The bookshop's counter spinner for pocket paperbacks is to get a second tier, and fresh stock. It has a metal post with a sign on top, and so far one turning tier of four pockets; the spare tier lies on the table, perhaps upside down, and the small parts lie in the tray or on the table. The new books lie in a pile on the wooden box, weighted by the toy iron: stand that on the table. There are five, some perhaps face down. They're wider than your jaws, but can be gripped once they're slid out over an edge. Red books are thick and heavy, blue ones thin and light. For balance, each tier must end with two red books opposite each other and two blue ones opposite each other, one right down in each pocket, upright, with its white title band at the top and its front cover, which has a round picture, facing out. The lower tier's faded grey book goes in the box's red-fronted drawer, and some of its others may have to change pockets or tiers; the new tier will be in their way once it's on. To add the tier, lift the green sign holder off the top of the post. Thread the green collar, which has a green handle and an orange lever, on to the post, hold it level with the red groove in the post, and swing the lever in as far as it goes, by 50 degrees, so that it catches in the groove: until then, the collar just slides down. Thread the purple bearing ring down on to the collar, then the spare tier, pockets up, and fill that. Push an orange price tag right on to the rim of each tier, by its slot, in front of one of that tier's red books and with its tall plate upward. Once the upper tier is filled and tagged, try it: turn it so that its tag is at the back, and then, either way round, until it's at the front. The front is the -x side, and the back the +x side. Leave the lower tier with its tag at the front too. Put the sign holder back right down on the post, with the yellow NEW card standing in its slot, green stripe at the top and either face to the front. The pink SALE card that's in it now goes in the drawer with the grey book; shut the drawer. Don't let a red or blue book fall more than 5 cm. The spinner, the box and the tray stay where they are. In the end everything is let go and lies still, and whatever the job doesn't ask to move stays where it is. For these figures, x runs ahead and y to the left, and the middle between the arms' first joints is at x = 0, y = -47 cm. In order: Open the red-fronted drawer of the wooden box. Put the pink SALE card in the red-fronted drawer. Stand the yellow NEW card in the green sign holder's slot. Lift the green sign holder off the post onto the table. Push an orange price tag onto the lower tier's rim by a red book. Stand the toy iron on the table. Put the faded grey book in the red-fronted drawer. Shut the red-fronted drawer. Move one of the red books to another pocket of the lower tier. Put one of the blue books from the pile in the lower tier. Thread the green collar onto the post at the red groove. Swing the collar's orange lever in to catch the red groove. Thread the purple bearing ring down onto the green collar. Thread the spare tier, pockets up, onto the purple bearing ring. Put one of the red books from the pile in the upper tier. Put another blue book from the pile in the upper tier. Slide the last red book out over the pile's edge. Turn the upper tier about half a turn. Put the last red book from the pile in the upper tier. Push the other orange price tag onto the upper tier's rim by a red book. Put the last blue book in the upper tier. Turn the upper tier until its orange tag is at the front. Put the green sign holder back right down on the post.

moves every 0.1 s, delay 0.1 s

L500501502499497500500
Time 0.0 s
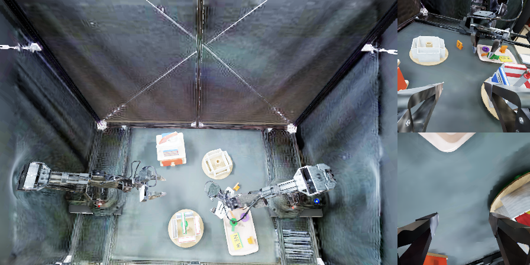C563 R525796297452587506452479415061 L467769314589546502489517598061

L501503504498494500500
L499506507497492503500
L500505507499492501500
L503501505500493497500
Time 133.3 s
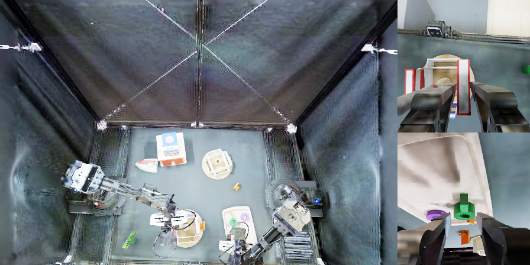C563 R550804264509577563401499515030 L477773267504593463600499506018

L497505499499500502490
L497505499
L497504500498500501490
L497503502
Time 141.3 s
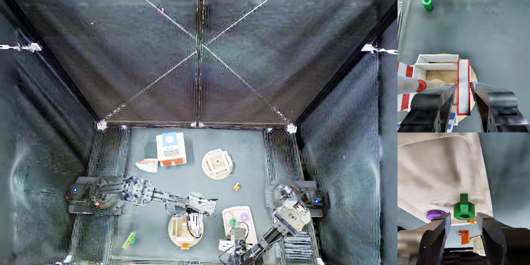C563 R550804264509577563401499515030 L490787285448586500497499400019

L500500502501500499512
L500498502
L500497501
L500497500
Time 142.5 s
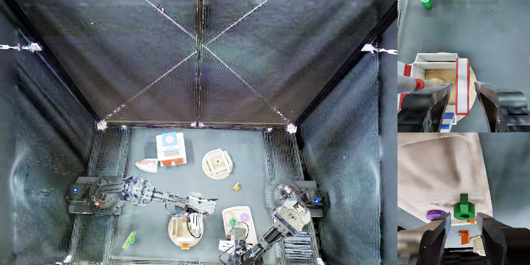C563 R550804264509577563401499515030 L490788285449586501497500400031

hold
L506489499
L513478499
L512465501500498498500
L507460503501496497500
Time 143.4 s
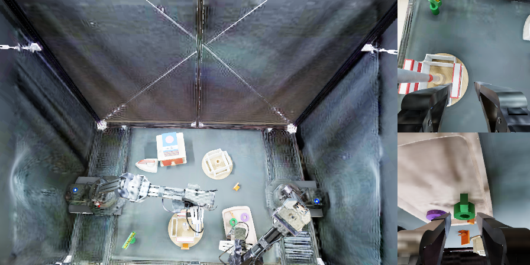C563 R550804264509577563401499515030 L492767291456590498510503401031

L493486535502485495500
L493489534502485496469
L493490536503484496469
L494493532503486496482
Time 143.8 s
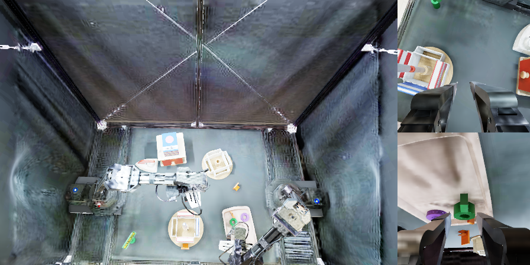C563 R550804264509577563401499515030 L489761302463593494527504404018

L494494535503485496500
L493494536503484496500
L494496532502486497500
L494496534502485496500
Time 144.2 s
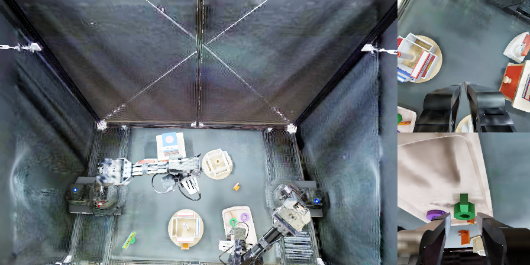C563 R550804264509577563401499515030 L486756315470595491546506412000

L493497536503484496500
L494498531502486497500
L494498533502485496500
L493499536503484496500
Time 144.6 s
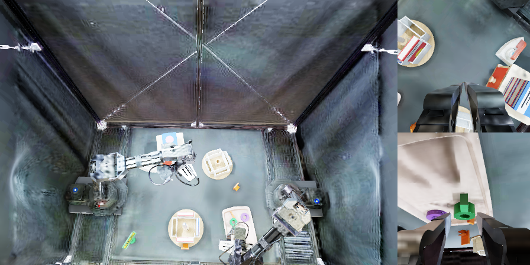C563 R550804264509577563401499515030 L483754326476597489561506421000

L495499531502486497500
L494500533502485497500
L493501536503484496500
L494501531503487497500
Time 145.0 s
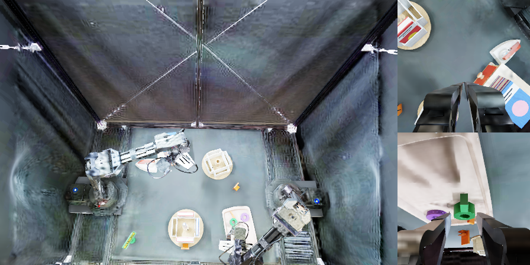C563 R550804264509577563401499515030 L480752336483598488575505434000

L494501534503485497500
L494502536503483497500
L495502531502486497500
L493503534502486497500
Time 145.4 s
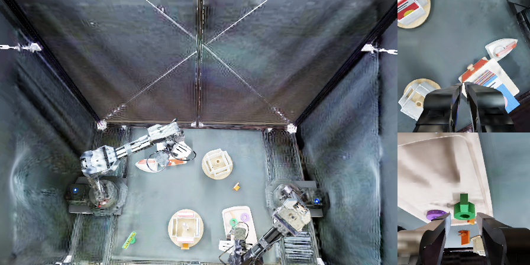C563 R550804264509577563401499515030 L478751346489599490584504447000

L493504537503484497500
L494504533503486498500
L493504535503486497500
L493504538503484497500
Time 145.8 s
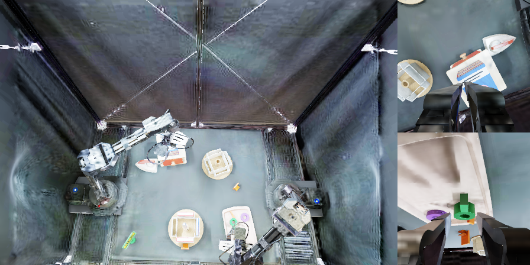C563 R550804264509577563401499515030 L475750358495600492593502464000

L493506534502486498500
L493507537502485497500
L494509539503484497500
L494509537502486498500
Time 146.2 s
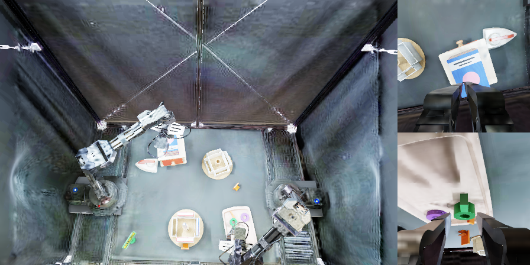C563 R550804264509577563401499515030 L471750369500600495598499481000

L494514539502486499500
L495517541502485499500
L495518541501485499500
L496524534500487500500
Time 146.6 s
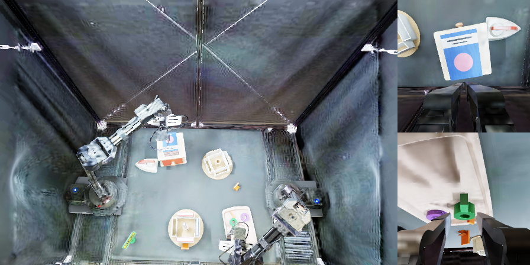C563 R550804264509577563401499515030 L468753381502600498600498499000

L499528526499490501500
L500530519498492502500
L499529515498494503500
L499527510498496502500
